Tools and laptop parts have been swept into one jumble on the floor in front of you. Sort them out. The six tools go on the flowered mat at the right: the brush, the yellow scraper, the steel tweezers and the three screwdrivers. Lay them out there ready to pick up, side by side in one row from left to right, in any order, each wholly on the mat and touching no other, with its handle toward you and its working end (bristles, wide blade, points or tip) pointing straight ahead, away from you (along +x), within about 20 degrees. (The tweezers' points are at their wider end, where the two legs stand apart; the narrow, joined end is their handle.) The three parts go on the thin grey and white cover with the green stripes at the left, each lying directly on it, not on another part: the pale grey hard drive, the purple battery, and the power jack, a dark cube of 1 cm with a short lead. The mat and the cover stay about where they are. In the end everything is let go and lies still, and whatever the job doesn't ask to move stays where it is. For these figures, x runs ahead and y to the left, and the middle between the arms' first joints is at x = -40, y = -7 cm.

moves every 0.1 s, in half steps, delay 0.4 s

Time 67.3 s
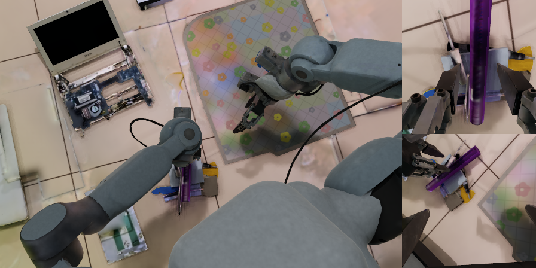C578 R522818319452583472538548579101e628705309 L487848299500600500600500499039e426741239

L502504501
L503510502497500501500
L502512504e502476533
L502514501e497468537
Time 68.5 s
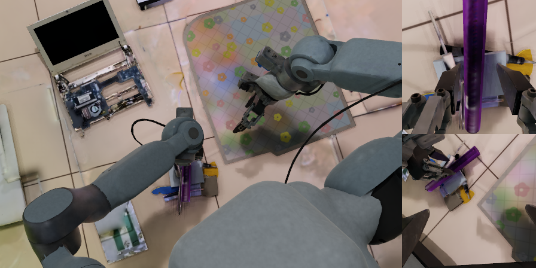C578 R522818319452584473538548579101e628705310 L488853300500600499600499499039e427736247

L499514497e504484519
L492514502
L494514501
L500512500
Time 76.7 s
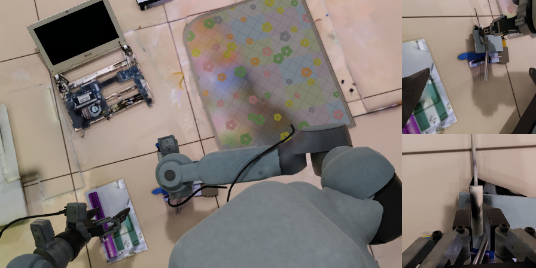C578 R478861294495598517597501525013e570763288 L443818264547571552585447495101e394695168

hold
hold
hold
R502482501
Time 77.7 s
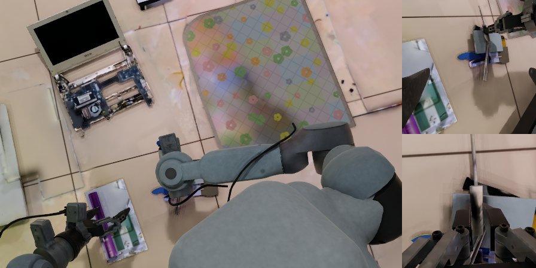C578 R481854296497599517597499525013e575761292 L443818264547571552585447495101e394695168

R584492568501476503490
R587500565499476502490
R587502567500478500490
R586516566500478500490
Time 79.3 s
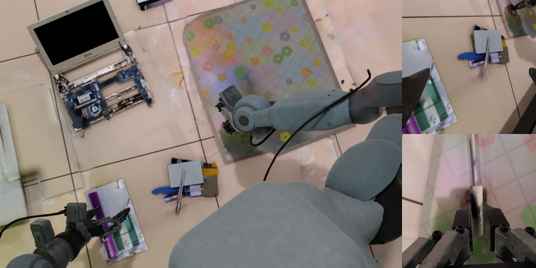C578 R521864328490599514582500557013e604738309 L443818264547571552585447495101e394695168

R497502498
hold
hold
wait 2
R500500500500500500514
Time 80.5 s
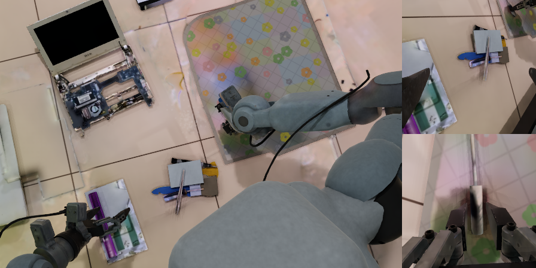C578 R521865327490599514582500557023e604738310 L443818264547571552585447495101e394695168

R500470500
R500442500
R478426483499474502500
R457428460497448501500
R449448442496436499500e478468548
R450468438495432497500e456464562
R458480444497430493500
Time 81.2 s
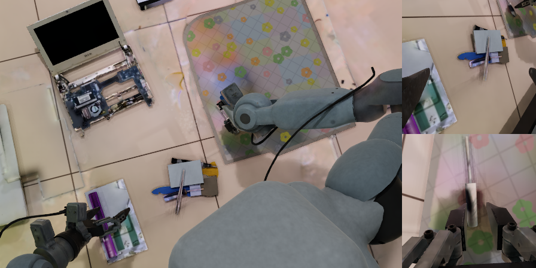C578 R521856327490599513578499563023e604735312 L443818264547571552585447495101e394695168

R457486445498430496500
R461488450499428494500
R467492452500428493500e366428579
R467494456502430494500
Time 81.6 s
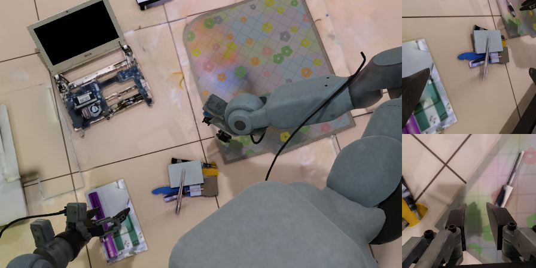C578 R512849315488599505540500592023e596726323 L443818264547571552585447495101e394695168

R472498462503430492500
R473502461504432491500e360452523
R468500465504432493500e359454510
R469500463504432493500
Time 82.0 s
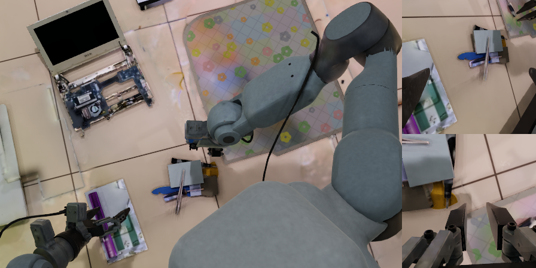C578 R503848305490599498489500599023e572715337 L443818264547571552585447495101e394695168

R469500463506432494500
R464500457505432496500
R463502454505432496500e362464454
R458506451507434497500e366472442
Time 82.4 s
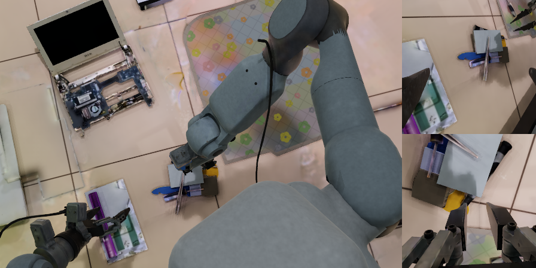C578 R496848295496600497441500581023e544706340 L443818264547571552585447495101e394695168

R456510451508432496500
R470528466505452496500
R479542481504472501500
R496530492503490499500
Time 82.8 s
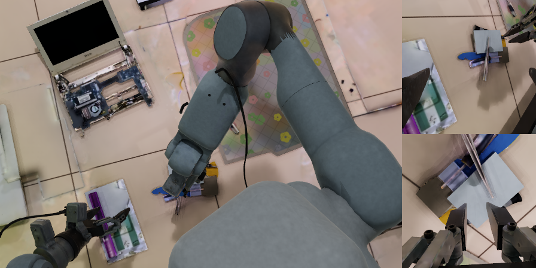C578 R488848285499600500409500542023e520702333 L443818264547571552585447495101e394695168

R499510494
hold
hold
hold
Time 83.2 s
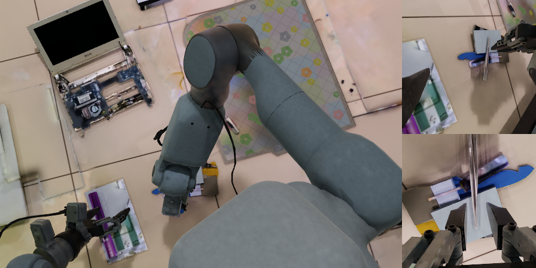C578 R484854279501600503401500517023e510705326 L443818264547571552585447495101e394695168

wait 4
R501506498
R501512498
R500510500
R500510500e522520507
R500512500e526526508
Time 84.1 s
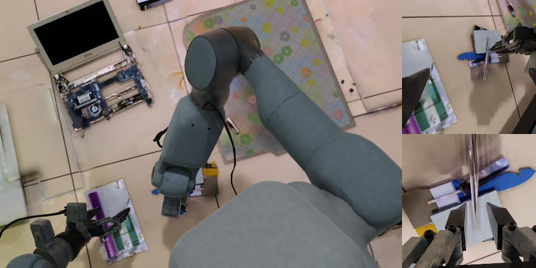C578 R483854280501600503402500518023e511707325 L443818264547571552585447495101e394695168

R502510497
R499508497
R500512500
R500510500e519518503
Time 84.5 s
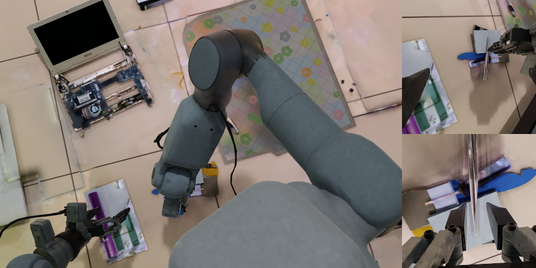C578 R483857280501600503402500517023e512710326 L443818264547571552585447495101e394695168

R501510498e523522505
R502512497
R499510497
R498510499
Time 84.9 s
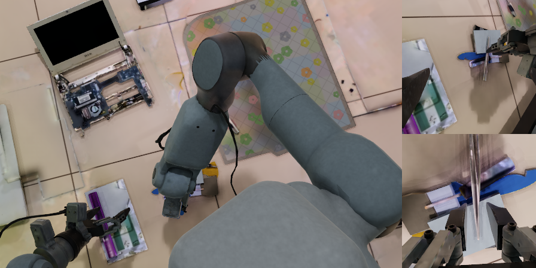C578 R483859280500600503401500517023e515713326 L443818264547571552585447495101e394695168

R499510497e516518501
R498506496497498501477e519518503
R501502498497502501477
R498500499500500500488
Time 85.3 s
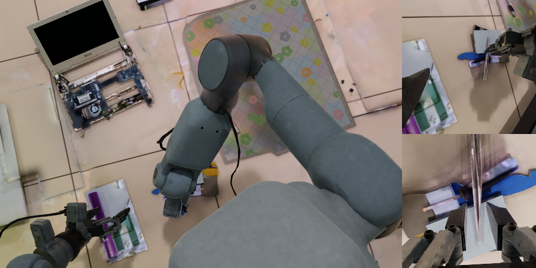C578 R484861280501600503402500518023e517716326 L443818264547571552585447495101e394695168

R499500497500500500494
R498500496500500500494
R499500497500500500494
hold
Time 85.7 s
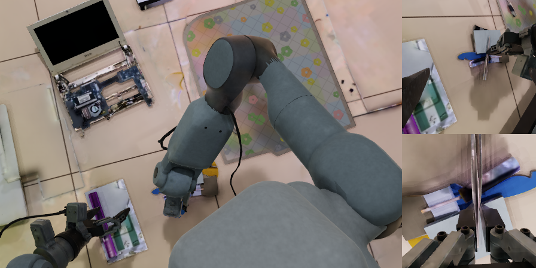C578 R484862280501600502402500518007e519718326 L443818264547571552585447495101e394695168

R498480499
R498462499
R512442511497512501494
R529434524497526501494e526440541
R546450547498546499494e521428538
R554470560500558500494
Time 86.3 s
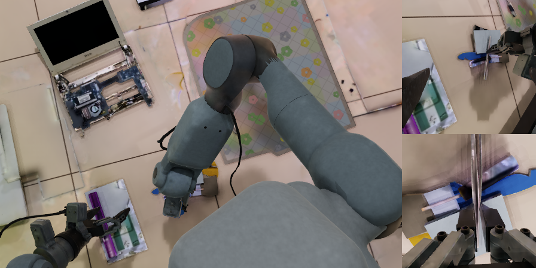C578 R483857281500600503402500520007e521714329 L443818264547571552585447495101e394695168

R563488568500566500494
R559494559498568499494
R551496550498566499494e577494525
R546498547499566502494e580500520
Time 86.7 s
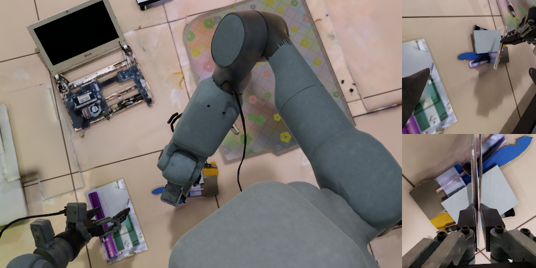C578 R490849290501600502413500549007e527706335 L443818264547571552585447495101e394695168

R544500546499568502494
R545502544497568501494
R543502543499568502494
R542504549499568502494e570496503
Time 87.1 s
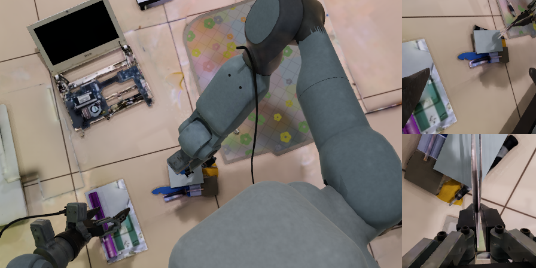C578 R502848304501600501454500589007e546704341 L443818264547571552585447495101e394695168

R542504552499568502494e557488502
R542502564503568499494
R546504564503570499494
R546506561502570501494
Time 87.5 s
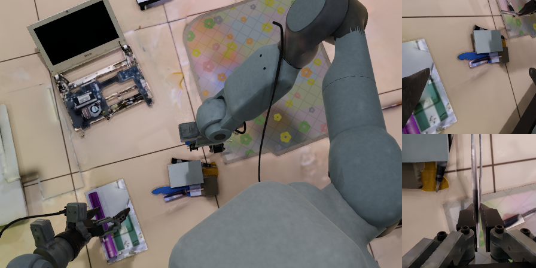C578 R510849311501600498498502600007e562706342 L443818264547571552585447495101e394695168

R550516566502570501494e557500490
R550524569502570501494e549504487
R541542554503558499494
R531560540503546499494
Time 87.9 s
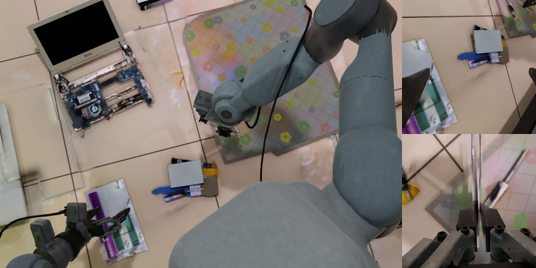C578 R519850323501600499547501588007e574706341 L443818264547571552585447495101e394695168

R513554516500524500494
R504542508500506500494
R498528503
R499522504
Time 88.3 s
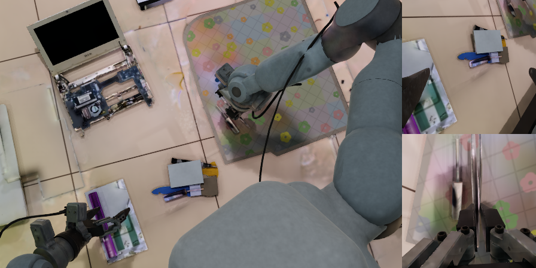C578 R527858333500600499580501560007e581709339 L443818264547571552585447495101e394695168

R499510504
R499504502
hold
hold
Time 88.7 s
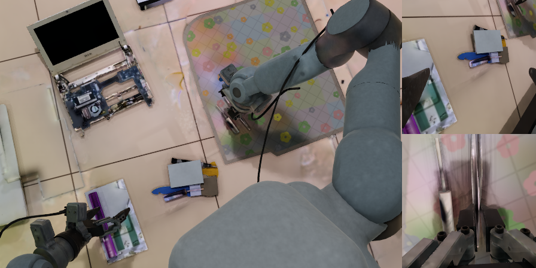C578 R527865334500600499581501558007e579713338 L443818264547571552585447495101e394695168

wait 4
R500500500500500500514 L521516512487500513500
R500500500500500500511 L544530524473500526500
R500472500500500500508 L573524541471506533496
R500446500 L573528541467508543500
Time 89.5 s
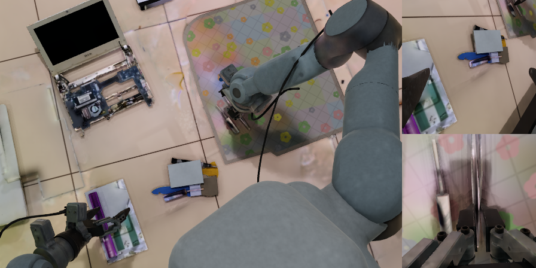C578 R527865334500600499581501558007e579714338 L443818264547571552585447495101e393696170

R493410488497492515526 L574524540471522543494
R487388472493482532526 L571524538476536539500
R490378453487470544540e637422464 L558528536485548531494
R484376437483460554540e637430445 L551530539492560523500
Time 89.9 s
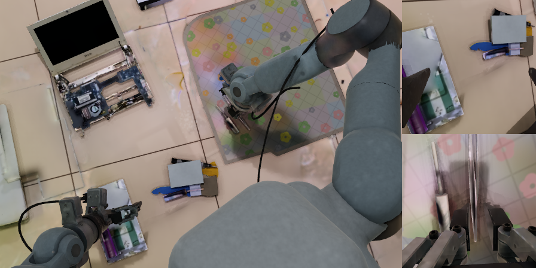C578 R528860335500600500582500558017e584709337 L451827269524592532596472506098e392702187

R484386437481464550540 L541534532497564519494
R483396443481466543535 L547534531498566513500e541482630
R488420453487474530522 L544536527497568508495e547466632
R493442467492484519510 L538536533498570506500
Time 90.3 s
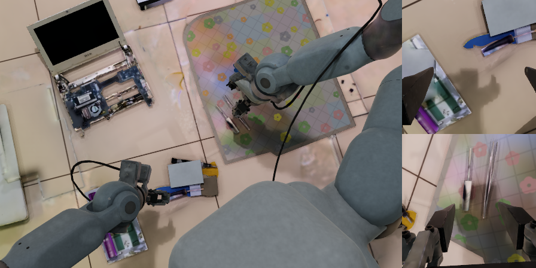C578 R525837329471595490563527573066e603696333 L465832276509599514596495473092e396710218

R494468477494492508500 L536538533499568504500
R497488491 L542538535499568504500e583464617
R498496492 L543546536499568504500e597474610
R498496492 L543552540501570506500
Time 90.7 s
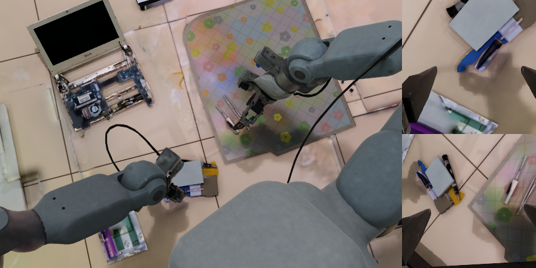C578 R523820320453584474539546579101e616689326 L477839282511599509571499429087e407708243

R497496493 L523558527501548506500
R501498496 L507558519501528503500e533548508
L496538502499512502500e507540490
L503512502
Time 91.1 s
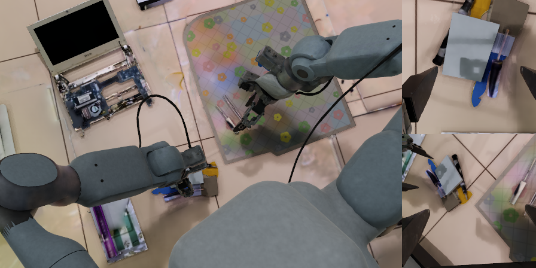C578 R522819319452584473538547579101e617688325 L489848288513599503526499403086e421705262

L501500506
hold
hold
hold
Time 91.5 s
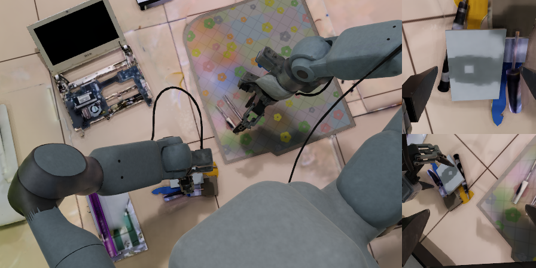C578 R522819319452584473538547579101e617688325 L490855290512599501514500401086e429710266

hold
L502506501
L503512499
L501510498
L499510497e489526481
L498514499e487532477
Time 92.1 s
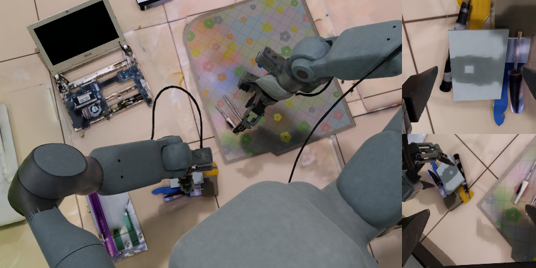C578 R522819319452584473538547579101e617688325 L490855290512599501514500401086e429710266

L502510497
L502510501
L499512502
L498510499e496520485
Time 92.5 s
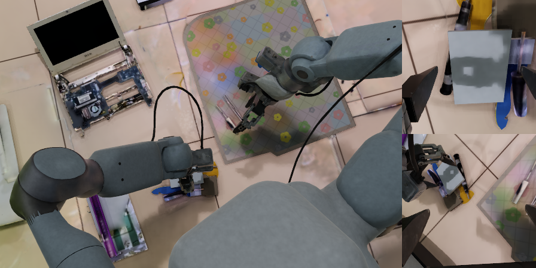C578 R522819319452584473538547579101e617688325 L490858290512599501513500401086e428713264

L499510497e492522483
L501514498
L500510500
L500508500
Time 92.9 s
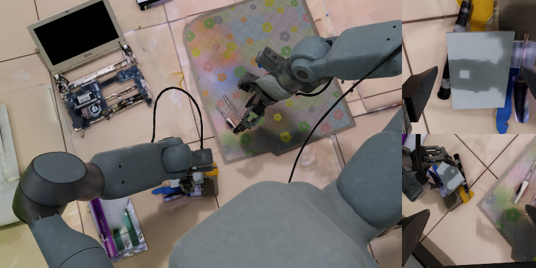C578 R522819319452584473538547579101e617688325 L490860290512599502513500401086e428717262

L500510500
L501508498500500500460e496518485
L499502497500500500460e492516483
L501500498500498500460
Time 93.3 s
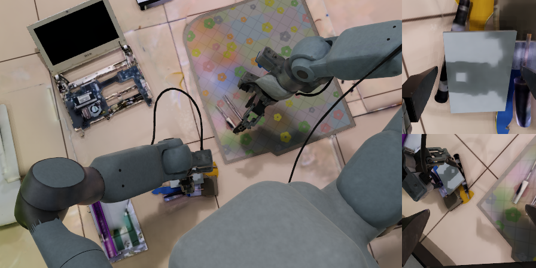C578 R522819319452584473538547579101e617688325 L490862290512599502514500401086e427720260

L501500498500498500460
L501500498500500500460
L501500498500500500460
hold
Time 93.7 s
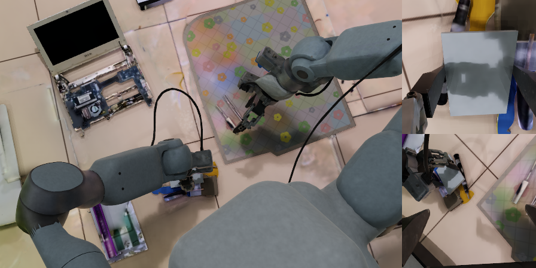C578 R522819319452584473538547579101e617688325 L490863290512599502514500401070e427722259

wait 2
L500480500
L500460500
L477438495500512500490
L456430483500526500490
L419450463501548506490e453422495
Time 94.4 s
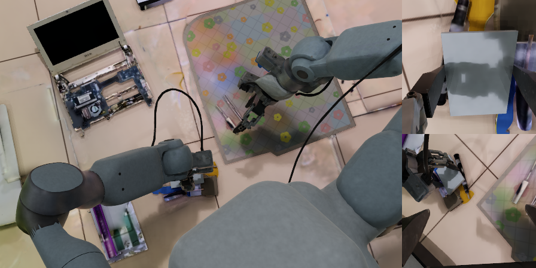C578 R522819319452584473538547579101e617688325 L490862289511599501514500401070e425719259

L398474447500566507490e459430490
L394492439497570508490
L396498448500570507490
L397504449503572507490e473462482
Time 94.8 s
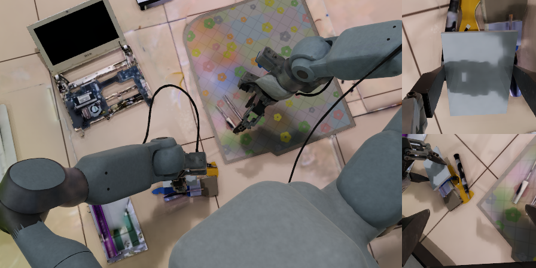C578 R522819319452584473538547579101e617688325 L481850287510599501493502400070e420708259

L397506449503572507490e467474473
L397512441501568506490
L396516448504568505490
L410536455503554507490e483510479
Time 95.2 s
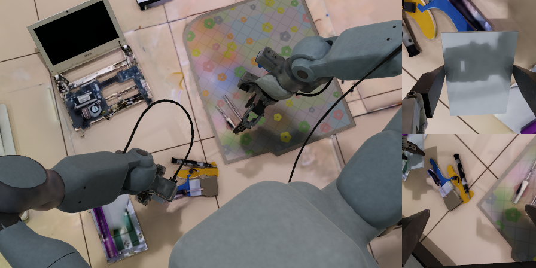C578 R522819319452584473538547579101e617688325 L460849276505600498442502418070e414697258

L432556465501542506490e486540474
L470556480499520502490
L489546495
L497532505e497536483
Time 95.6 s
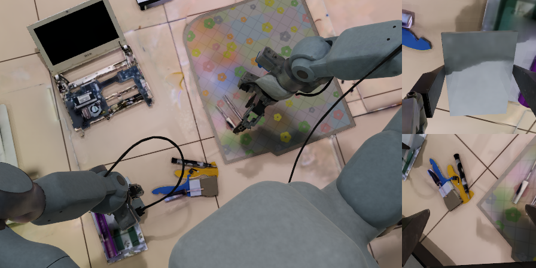C578 R522819319452584473538547579101e617688325 L441854266501600500410501455070e411695255

L498524503e489530476
L498512503
L499504504
L497500505
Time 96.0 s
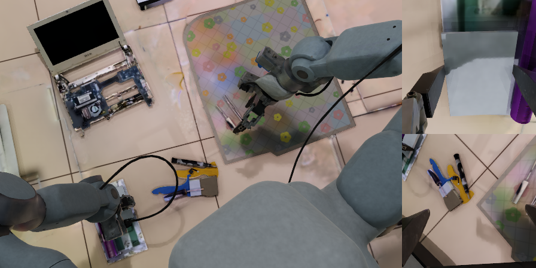C578 R522819319452584473538547579101e617688325 L437863263500600499407500464070e410701252

L496500502
hold
hold
R481516490503498495491 L497500501502500501514
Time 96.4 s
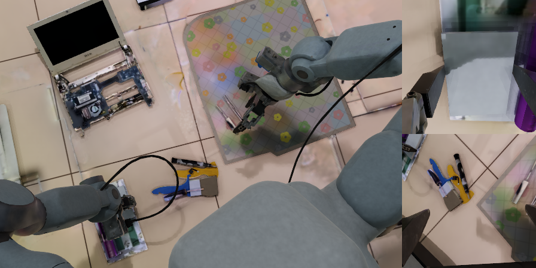C578 R522819319452584473538547579101e617688325 L437865263500600499407500463070e409704250

R462532477505494489491 L499500502502500501508
R434548454507484483472 L501468498500500500506
R424560452514482476477 L501438498e471452478
R416564446518476473460 L499432502493468503500e464458467
R417566445520474470471 L507440500485436504500
